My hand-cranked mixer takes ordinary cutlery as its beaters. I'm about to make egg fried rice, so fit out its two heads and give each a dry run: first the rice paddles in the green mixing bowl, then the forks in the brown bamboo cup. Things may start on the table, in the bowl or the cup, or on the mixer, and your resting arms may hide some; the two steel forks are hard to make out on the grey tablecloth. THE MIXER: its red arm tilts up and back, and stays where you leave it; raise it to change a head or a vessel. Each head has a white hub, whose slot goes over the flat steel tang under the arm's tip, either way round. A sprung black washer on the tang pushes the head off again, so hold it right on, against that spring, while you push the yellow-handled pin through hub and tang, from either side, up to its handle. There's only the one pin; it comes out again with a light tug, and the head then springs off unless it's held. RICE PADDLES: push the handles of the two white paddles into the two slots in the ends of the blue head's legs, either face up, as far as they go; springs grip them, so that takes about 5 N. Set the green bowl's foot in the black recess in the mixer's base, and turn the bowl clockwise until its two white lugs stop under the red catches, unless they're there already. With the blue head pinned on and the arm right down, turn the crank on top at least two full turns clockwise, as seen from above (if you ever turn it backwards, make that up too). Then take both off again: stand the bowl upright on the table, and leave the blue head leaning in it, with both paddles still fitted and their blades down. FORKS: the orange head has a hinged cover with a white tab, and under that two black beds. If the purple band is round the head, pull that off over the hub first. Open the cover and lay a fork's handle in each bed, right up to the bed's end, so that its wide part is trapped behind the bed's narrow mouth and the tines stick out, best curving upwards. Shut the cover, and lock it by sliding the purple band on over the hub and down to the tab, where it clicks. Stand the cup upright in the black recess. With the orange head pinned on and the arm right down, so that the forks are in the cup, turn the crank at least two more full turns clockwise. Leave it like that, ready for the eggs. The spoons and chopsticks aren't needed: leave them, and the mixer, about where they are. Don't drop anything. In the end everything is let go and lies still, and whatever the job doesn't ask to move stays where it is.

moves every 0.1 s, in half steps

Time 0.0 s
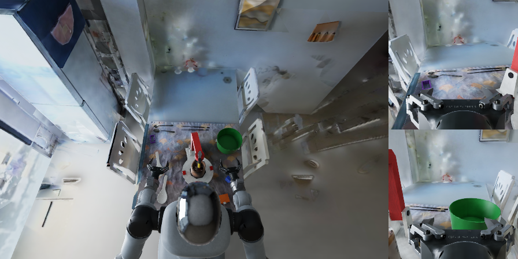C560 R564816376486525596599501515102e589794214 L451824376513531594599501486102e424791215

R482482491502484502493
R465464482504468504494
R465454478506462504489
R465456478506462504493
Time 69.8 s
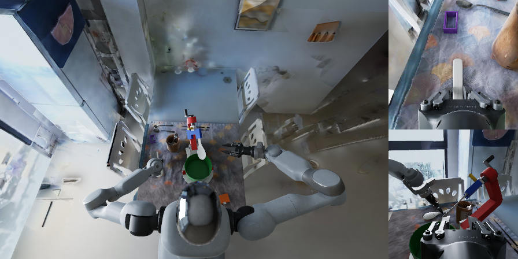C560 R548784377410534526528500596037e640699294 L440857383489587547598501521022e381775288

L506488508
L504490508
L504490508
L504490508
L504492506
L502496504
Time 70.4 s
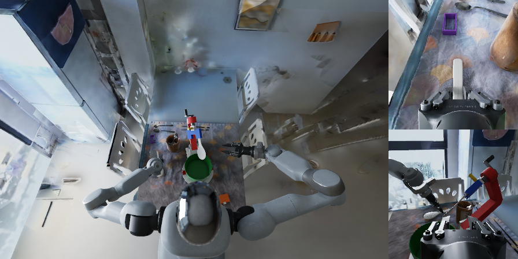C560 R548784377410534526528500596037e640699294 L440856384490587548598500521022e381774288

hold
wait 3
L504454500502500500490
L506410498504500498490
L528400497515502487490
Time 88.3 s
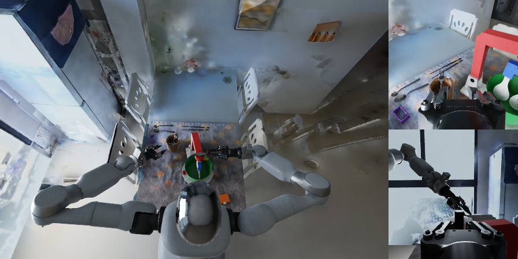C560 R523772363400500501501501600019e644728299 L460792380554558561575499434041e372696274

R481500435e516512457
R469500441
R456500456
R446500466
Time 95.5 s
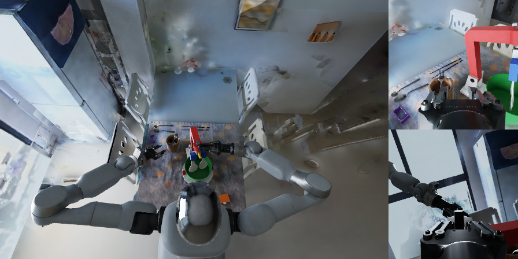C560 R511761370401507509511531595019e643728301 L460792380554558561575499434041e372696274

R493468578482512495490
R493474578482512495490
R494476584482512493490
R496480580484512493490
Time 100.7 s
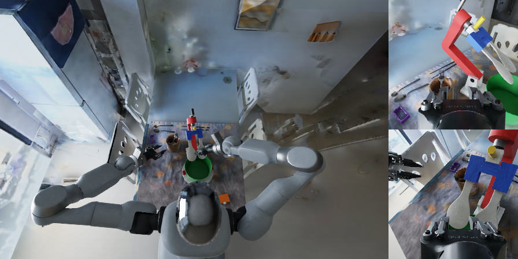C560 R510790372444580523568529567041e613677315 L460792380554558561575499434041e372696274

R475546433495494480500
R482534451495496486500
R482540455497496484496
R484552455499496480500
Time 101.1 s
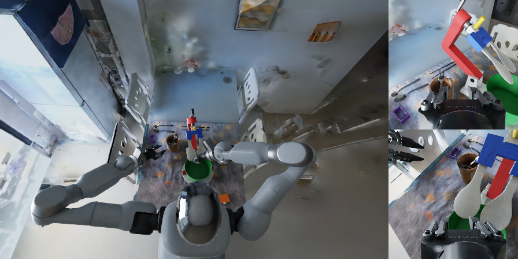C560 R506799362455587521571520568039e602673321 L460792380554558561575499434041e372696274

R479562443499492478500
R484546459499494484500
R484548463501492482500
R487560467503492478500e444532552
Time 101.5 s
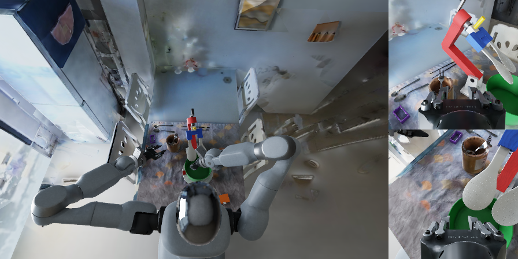C560 R504807357465591521571511570038e590672327 L460792380554558561575499434041e372696274

R484566459503490478500e449550562
R485548467499494486500
R485538475499496488500
R489536484503496488500e482550539
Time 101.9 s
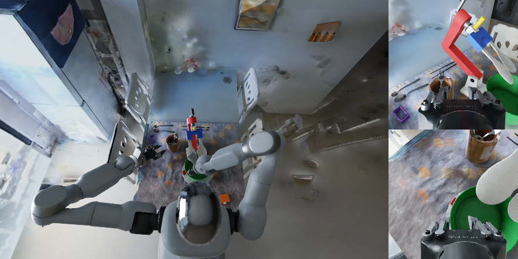C560 R502818351478595523568499573038e580679336 L460792380554558561575499434041e372696274

R489534480502494490500e496562542
R489530478498496494500
R491522488500498494500
R494518490502498494500e503550526
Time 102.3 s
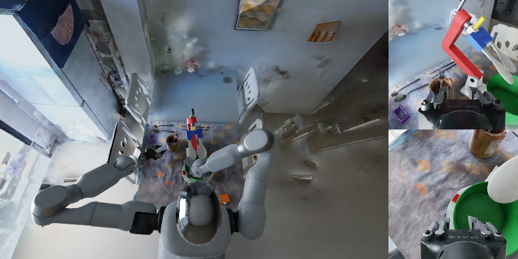C560 R501823349482596523567495574038e577686342 L460792380554558561575499434041e372696274

R494516492502498494500e517562527
R491518486
R491514488500498496500
R494514492500498494500e505548518
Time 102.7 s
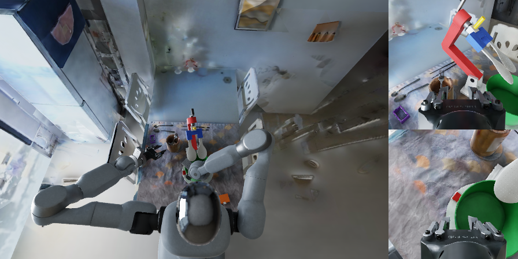C560 R500826348486596524565490575038e579695346 L460792380554558561575499434041e372696274

R494510492e523558519
R494508492
R496502496
hold
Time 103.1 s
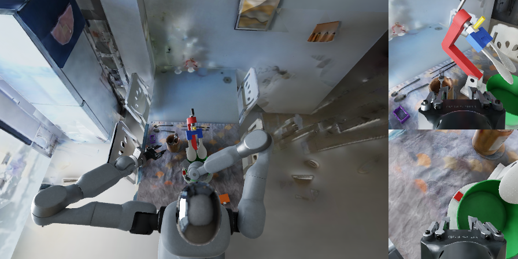C560 R499827347487596523565491575038e581702348 L460792380554558561575499434041e372696274

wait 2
R502526500
R504550500502500502500
R506554494500502500488e511570518
R504544490498500498488e519572513
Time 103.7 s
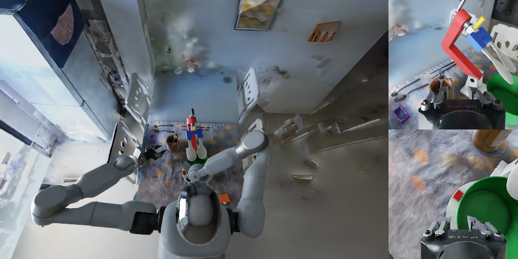C560 R500835347487596525565489575032e581710350 L460792380554558561575499434041e372696274

R498528494498500500491
R500518498
R500510500500500500473e512524501
R500506498498502500474e512520499
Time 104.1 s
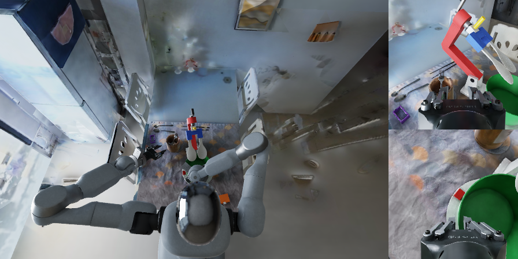C560 R500838347487596525565490575010e583716351 L460792380554558561575499434041e372696274

R498502496498502502484
hold
hold
hold
R510500492500484500497
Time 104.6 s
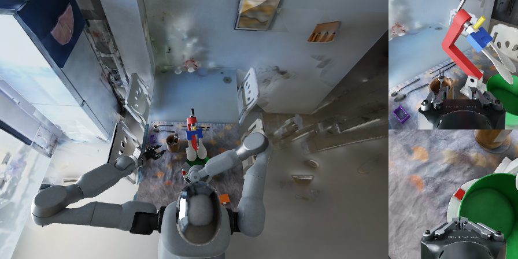C560 R500838347487596524565490575004e584717351 L460792380554558561575499434041e372696274

R519500483500466500497
R533500479500460498497
R535500478498462498497
R529486485498470498497
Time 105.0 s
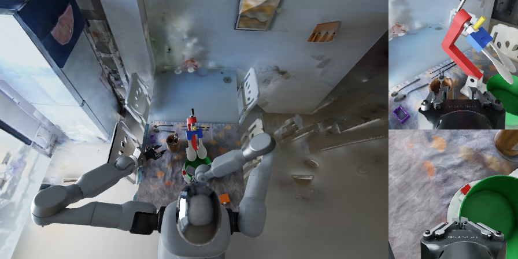C560 R504838344480596519542490590003e591712348 L460792380554558561575499434041e372696274

R526474489500476500497e507432480
R524452497500490500497e503410472
R531436513500504498497
R525432519502508500497
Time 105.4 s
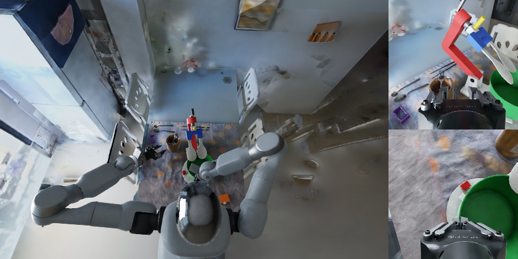C560 R509829343479596517538492592003e595699343 L460792380554558561575499434041e372696274

R537462530502516502497e520436463
R554490536498522502497e519448467
R572506545498524500497
R543502532500516500497
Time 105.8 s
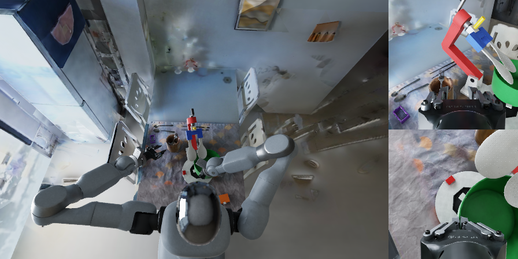C560 R519826349479596518550494586003e600692336 L460792380554558561575499434041e372696274

R538500536502514500497e503476484
R544500546502516500497e501468482
R561500561502520496497
R542498544500514498497
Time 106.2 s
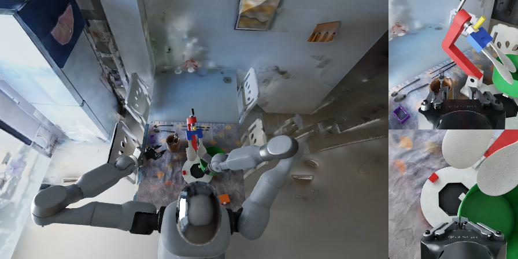C560 R527827357482596520560494580003e602688333 L460792380554558561575499434041e372696274

R538498546502512498497
R543498556502514498497e495480488
R551496568502516498497e491476488
R536494552504510496497
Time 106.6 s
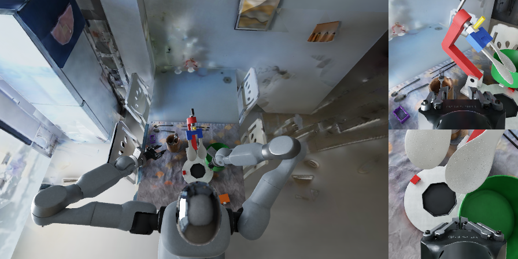C560 R534827366484596522567494574003e603686331 L460792380554558561575499434041e372696274

R534496551504512496497
R537498556502514498497
R543498572502516498497e486488501
R532498551502512498497e478482501
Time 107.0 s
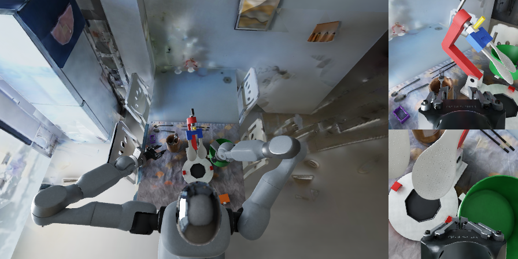C560 R541827376487596523573493568003e602685331 L460792380554558561575499434041e372696274

R528494555504510496497
R529494563502512498497
R533496579502514498497
R524498553502510498497e474492509
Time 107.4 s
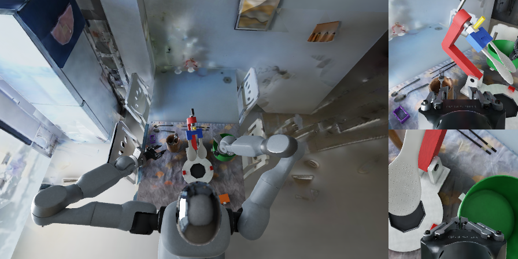C560 R546827388490596525579492561003e600685333 L460792380554558561575499434041e372696274

R522498553502510498497e466490511
R529496563500512498497
R536492583504516498497
R524496555502512498497
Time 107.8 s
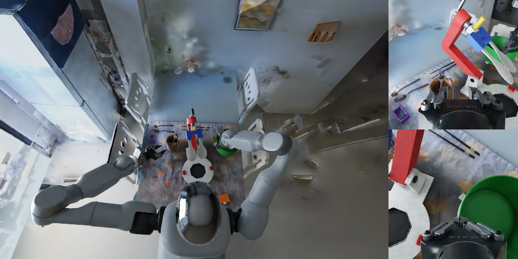C560 R551826399492596526584492554003e596686335 L460792380554558561575499434041e372696274

R518520543502508498497e475514521
R518542545500508498497e471530531
R522544541500508496497
R513542525
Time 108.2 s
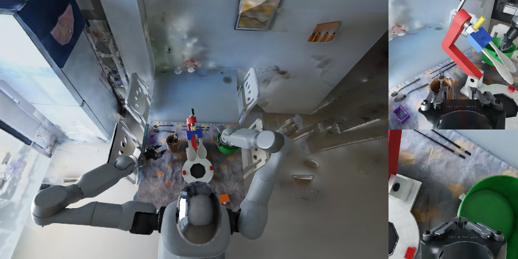C560 R554833406494596527586491550003e592691340 L460792380554558561575499434041e372696274

R504544510
R504536502 L516494509508508502500
R504522502 L535486520514514503500
R502506506502500500529 L543482526516516503500
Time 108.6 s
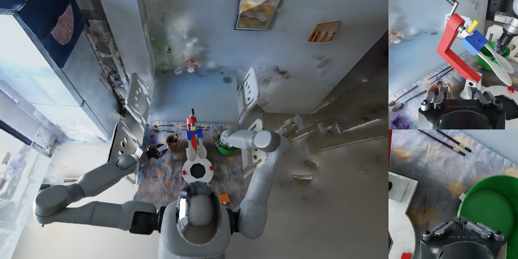C560 R554839407495596527586491549005e592695342 L464790382557555561571505429041e370702275

R502502502500500500529 L541480528518516503500
R502500500500500498524 L541482526516514503500
R502500500500500498508 L541482526516514503500
R502472498 L535482522514514501500
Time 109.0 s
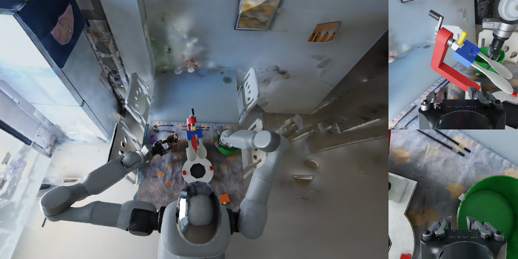C560 R554839407495596527586490549031e592694342 L473787386563549560561516423041e367715279

R500442498 L527486521512510501500
R500420502 L525488521512510501500
R498448502 L517494511506506502500
R492452492504498506500 L513496513506506504500
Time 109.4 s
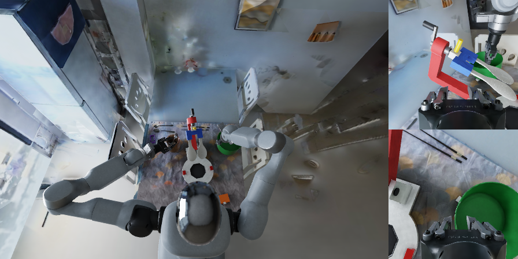C560 R554827407495596528586490550031e593687337 L478784389566546559556522420041e369714285

R487442481506498508500 L521492515508508504500
R485426483508500510500 L525488519510510504500
R475428477513500513505 L525490519510510502500
R471434471515500517505e532456447 L525490519512510501500
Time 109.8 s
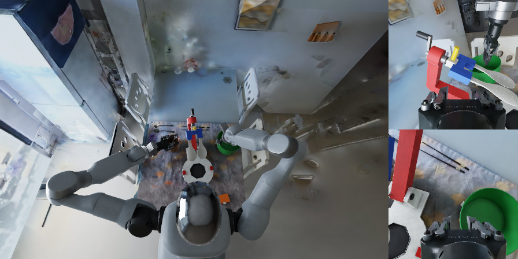C560 R550814404486592535587494549034e600680329 L484782392570543558550529418041e372707293

R468438463515498517500e534462444 L525490519512510503500
R467440469515502515506 L525488519512510503496
R461442478515508515505 L525488521512510503500
R451442482515508515500 L525490519510510504500
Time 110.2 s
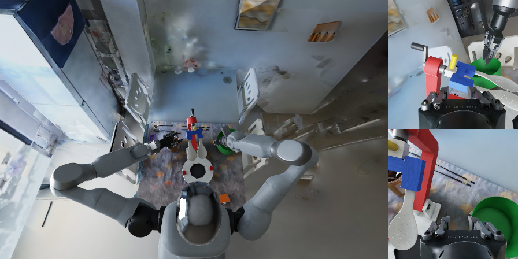C560 R542802400477586546589499545040e605674320 L489780395573540555543536417039e376702300

R447444488515510515505 L527488519512512503500
R446448492515512515505 L527488521512512503500
R448452494513512515500 L525490521510510504500
R448466490513510515506 L527486521512510503500e515496529
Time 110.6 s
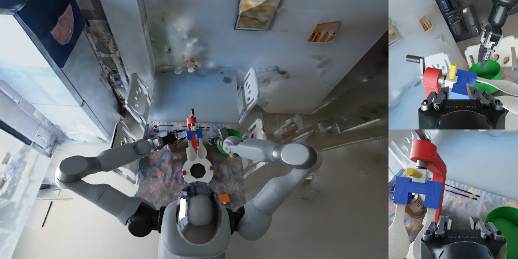C560 R532792400473577557593505537045e607673317 L495777399577537552535544417038e380699307

R452476490515510515505 L525488519512510501500e515500527
R457490484511508514500e513522513 L523488519510508502500
R473500485504504508500e513522511 L513494513506506502500
R477500489504504508505 L513492511506506502500
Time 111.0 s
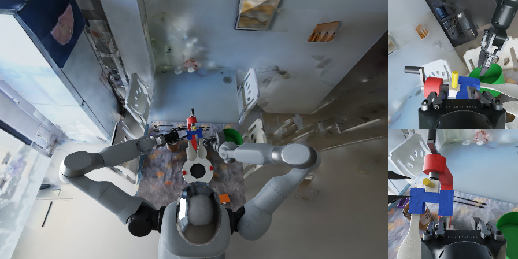C560 R525789399470570565594511532049e608676319 L500775401579535550530549418038e383698311

R478498491506504510505 L511496512506504502500
R479504487504502508500 L512494509506504502500
R483504489504502506500 L508496508504504502500
R484502493504502504500 L508494508504504500500
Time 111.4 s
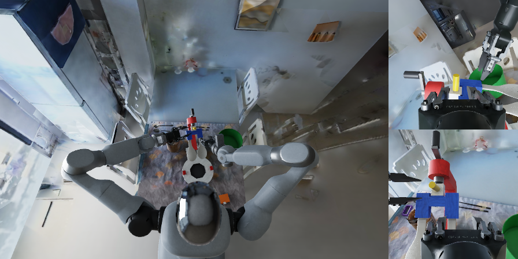C560 R521788398468565569594515530053e608678321 L502774403581534548527552419038e385697314

R484504491504502504500 L508494508504504500500
R484502491504502506500 L508496508504504502500
R488504491 L508496508
R494504492 L504498504
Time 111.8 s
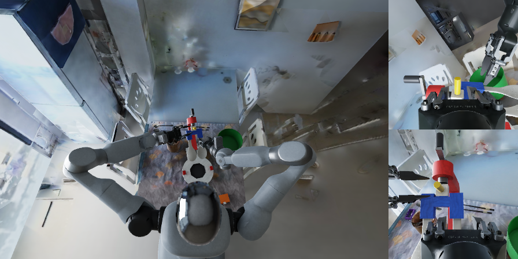C560 R519788397466562571594517530053e608679323 L504774404581534547524554420038e386697315

R498502496e504508504
R498502496e504508504
R500504496
R500504496
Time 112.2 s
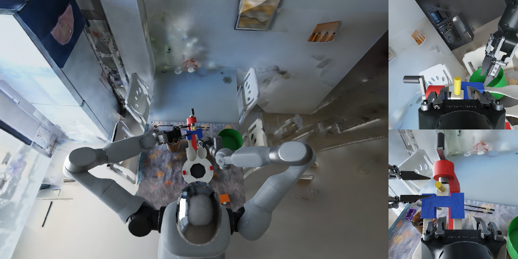C560 R519788397466562571594517530053e608680323 L504774404581534547524554420038e386697316

hold
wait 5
R494506508502502498500 L506504506502502496495
R491512516502504496500 L515508511504504494495
R489514521502504494500 L515514511502504494493
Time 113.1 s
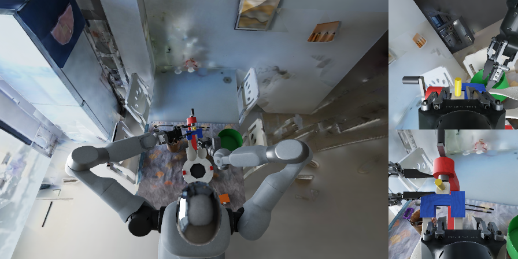C560 R518790398469563571595515528053e605681326 L505774405583530546525554420034e387698318

R491510520502504494500 L512510509502504494500
R491508516 L510508510
R495502512 L506506506
R499502512502502498495 L506502504500502498500
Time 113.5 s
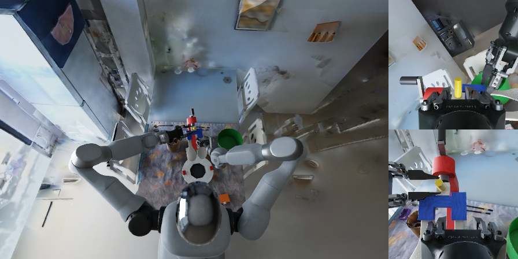C560 R516792400471563572595512527053e601681329 L507776406585528545525554420031e389700321

R497504512502502498495 L508506506500502496500
R493508514502502498500e489512517 L508508508502502496500
R495508514502504496500 L508506506
R496504510502502498460 L504504504500502498469
